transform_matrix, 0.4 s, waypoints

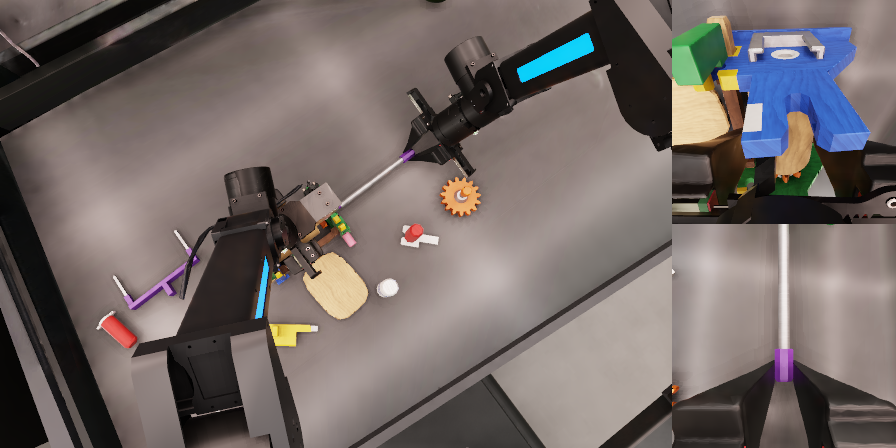R 445 -242 33, 19 51 -84, 97 3 23, 15. L 449 4 41, 8 -28 -96, 100 1 8, 56. Camera 298 22 767, 16 -11 -98, -58 -81 -1
right matrix: -0.141 0.972 0.187 0.445 0.862 0.028 0.506 -0.242 0.487 0.232 -0.842 0.033; gripper: 0.015
left matrix: 0.011 0.996 0.084 0.449 0.960 0.013 -0.281 0.004 -0.281 0.084 -0.956 0.041; gripper: 0.056

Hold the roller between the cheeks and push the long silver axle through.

right matrix: -0.139 0.968 0.208 0.452 0.865 0.017 0.502 -0.243 0.482 0.250 -0.840 0.038; gripper: 0.000
left matrix: 0.011 0.996 0.084 0.449 0.960 0.013 -0.280 0.004 -0.280 0.083 -0.956 0.041; gripper: 0.015
